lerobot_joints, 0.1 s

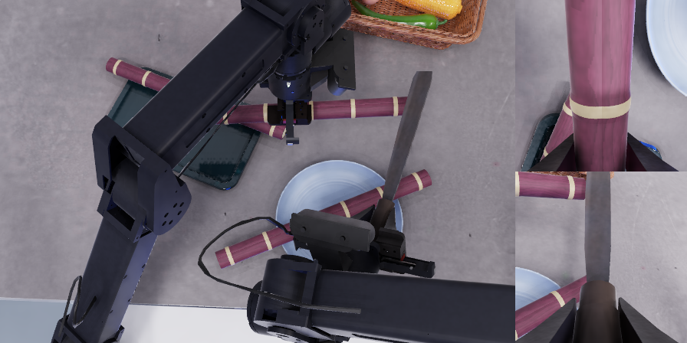R joints 80 103 75 -95 59 104, 189 -89 180, 78 -43 -46, -27 -89 37, 26. L joints -38 134 133 -88 -1 51, 364 36 123, -1 1 -100, -100 -4 1, 28. Camera -13 11 852, 36 9 -93, 5 -100 -7
{"right_j1.pos": 79.8, "right_j2.pos": 103.4, "right_j3.pos": 75.3, "right_j4.pos": -94.8, "right_j5.pos": 58.9, "right_j6.pos": 104.2, "right_grip.pos": 29, "left_j1.pos": -38.3, "left_j2.pos": 134.3, "left_j3.pos": 132.6, "left_j4.pos": -88.2, "left_j5.pos": -1.0, "left_j6.pos": 50.9, "left_grip.pos": 32}

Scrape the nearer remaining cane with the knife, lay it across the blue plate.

{"right_j1.pos": 82.0, "right_j2.pos": 100.9, "right_j3.pos": 71.8, "right_j4.pos": -72.5, "right_j5.pos": 63.6, "right_j6.pos": 86.8, "right_grip.pos": 0, "left_j1.pos": -38.3, "left_j2.pos": 134.3, "left_j3.pos": 132.6, "left_j4.pos": -88.2, "left_j5.pos": -1.0, "left_j6.pos": 50.9, "left_grip.pos": 0}
